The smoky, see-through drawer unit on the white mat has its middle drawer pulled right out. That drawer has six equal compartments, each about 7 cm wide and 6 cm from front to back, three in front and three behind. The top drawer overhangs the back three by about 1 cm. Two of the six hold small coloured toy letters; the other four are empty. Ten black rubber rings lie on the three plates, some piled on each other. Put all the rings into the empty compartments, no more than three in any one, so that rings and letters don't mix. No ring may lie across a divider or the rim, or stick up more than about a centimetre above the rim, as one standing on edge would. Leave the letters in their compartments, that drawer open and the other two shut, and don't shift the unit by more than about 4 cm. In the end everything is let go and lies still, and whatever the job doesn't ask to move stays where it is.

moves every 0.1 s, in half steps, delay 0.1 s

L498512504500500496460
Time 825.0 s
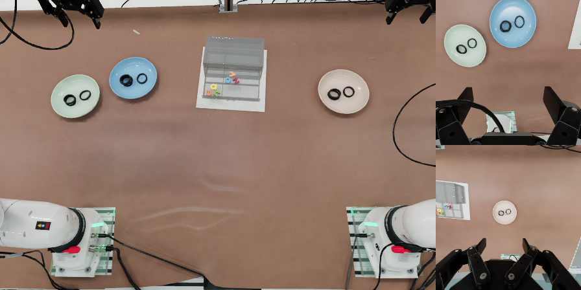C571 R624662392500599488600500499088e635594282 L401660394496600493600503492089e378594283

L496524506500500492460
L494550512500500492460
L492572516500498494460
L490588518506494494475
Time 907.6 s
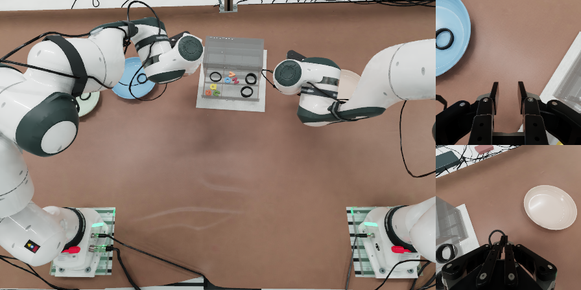C571 R563741390525588540582502443007e610606301 L454740410477589539588502548028e405615310

R404478497494482498494 L390508491508480500500
R404480499494484498494 L390508491508482500500
R406480499494484496494 L390510491506482500500
R406482499496486496494 L390510489506482500500
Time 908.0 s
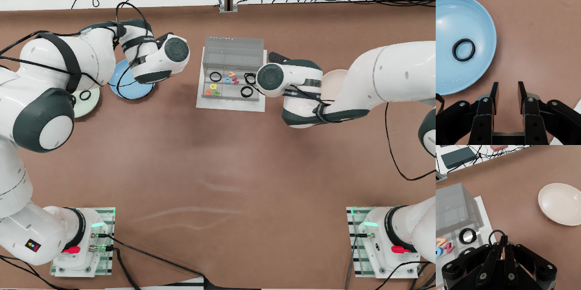C571 R547740389522588543587502451007e605610302 L438744412472588538583502556028e402614311

R412484499496488498494 L392510491506484500500
R420486499494490498494 L394512489506484500500
R436486499494494498494 L402512489506486498500
R448486499494496498494 L412512487504488498500
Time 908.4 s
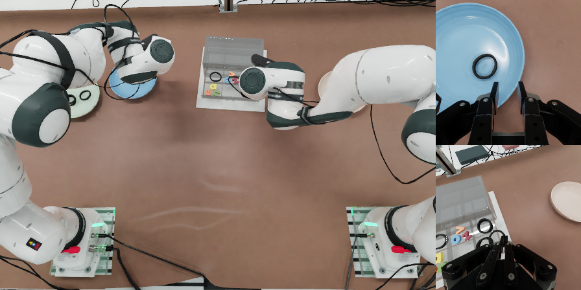C571 R536741389520587544589502455007e600613304 L425748414469587538580502561028e400614312

R466484500494496498494 L436506485504490498500
R472484498494498498494 L446506483504492498500
R478482496494498498494 L456506484504494498500
R480482496492498498494 L462506484504494498500
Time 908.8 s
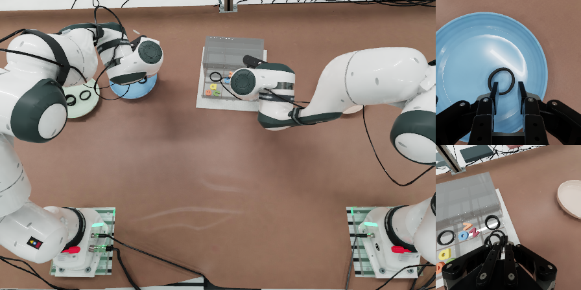C571 R530742390520587545590502456007e597616305 L416750415467587537578502563028e397614313

R482482494492498498494 L464508484504494498500
R486482494492498498494 L466508486504494498500
R488484494494498498494 L470508486
R492482494494498498494 L476508486
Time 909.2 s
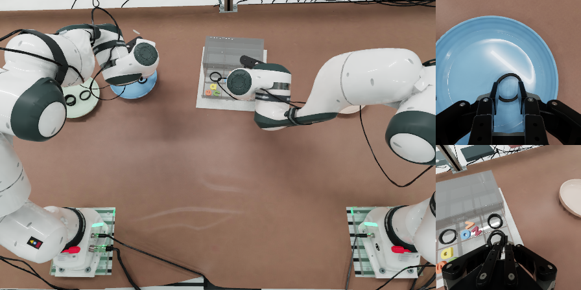C571 R528743390520587544590502456006e596618306 L412751415467586538577502564028e397614314

R494480494494498498494 L478510486
R496476494494498500494 L478512488
R498474494494498500494 L480514488
R498474494494498500494 L482514488
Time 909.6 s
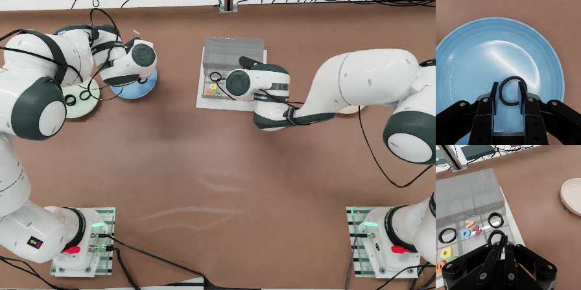C571 R527744390520587544590501456006e595618306 L410752415467586538577502564028e397614314

R498474494494498500494 L484512488
R498474494494498500494 L486508488
R498474494494498500494 L488506488
R500476496 L490504488
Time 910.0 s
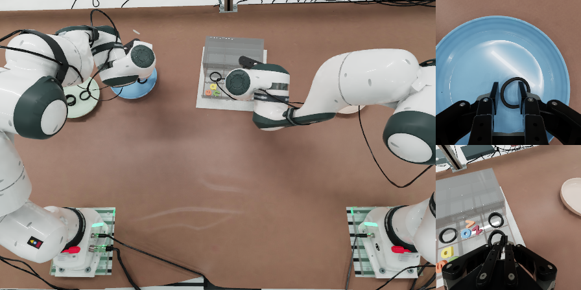C571 R527744390520588543590501456006e595618306 L409754415467586538577502564028e397615315

R502478496 L490502488
R506484496 L490502488
R508490494 L490502488
R508492494 L490502488
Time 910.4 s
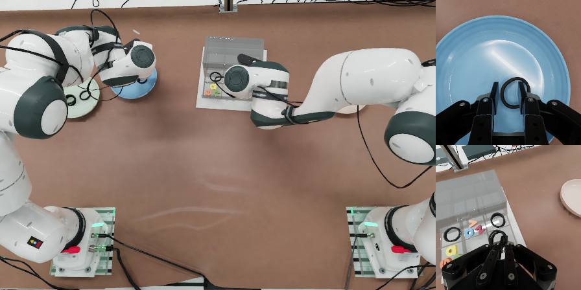C571 R526742390520588543590501457006e595618306 L409754415467586538577502564028e397615315

R508492494 L490502488
R508492496 L490502488
R508492496 L492500490
R508492496 L494496494
